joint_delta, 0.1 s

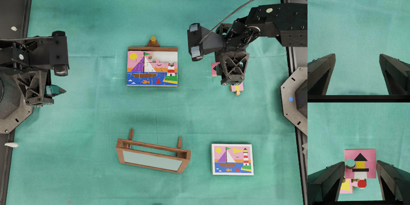R joints -21 -1 37 8 51 -27, 88 -169 65, -8 9 -99, 100 3 -8, 37. L joints 10 -34 57 -1 51 0, 31 247 113, 4 -29 -96, -99 -16 1, 51. Camera -133 8 664, 19 1 -98, 1 -100 0

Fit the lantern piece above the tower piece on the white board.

R526526457453497649489
